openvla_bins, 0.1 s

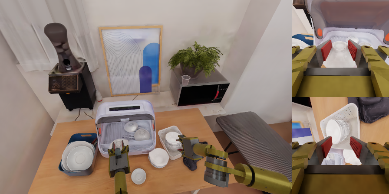R 192 277 800, -14 25 96, 12 96 -24, 46. L -159 271 798, -22 -30 93, 97 -15 18, 43. Base. Camera 896, 0 -76 -65

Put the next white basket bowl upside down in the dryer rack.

127 130 136 128 129 128 144 128 128 128 128 128 128 109 128 128 128
